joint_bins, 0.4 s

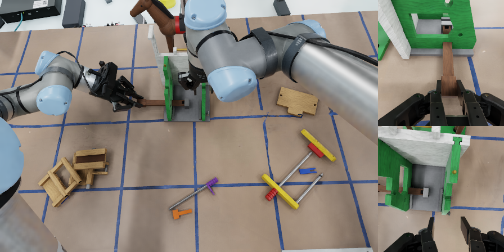R joints 110 -69 91 -118 -92 16, 565 -38 170, 9 1 -100, 6 -100 0, 45. L joints -77 -123 -102 -59 47 109, 611 190 40, -3 -71 -71, -100 3 1, 26. Camera 175 -20 791, 40 4 -91, -2 -100 -5

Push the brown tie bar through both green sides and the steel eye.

128 128 128 128 128 128 132 126 128 127 130 128 126 1
